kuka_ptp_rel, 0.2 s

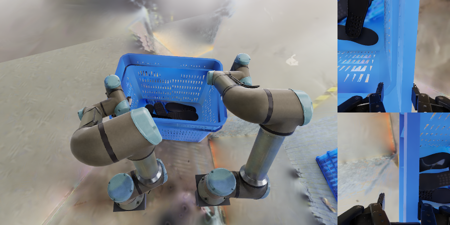R joints -95 -113 -102 -55 93 3, 573 -397 456, 0 6 -100, 14 99 6, 49. L joints -67 -94 -127 -45 97 -58, 452 301 477, 2 15 -99, -99 15 0, 45. Camera -154 12 1458, 52 -2 -85, -5 -100 -1

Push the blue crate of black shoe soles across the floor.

R: PTP_REL {A1 -0.30, A2 0.21, A3 -0.10, A4 -0.23, A5 -0.29, A6 1.07}
R: GRIP(47.6)
L: PTP_REL {A1 -1.10, A2 -1.04, A3 0.98, A4 0.56, A5 0.40, A6 0.08}
L: GRIP(44.9)
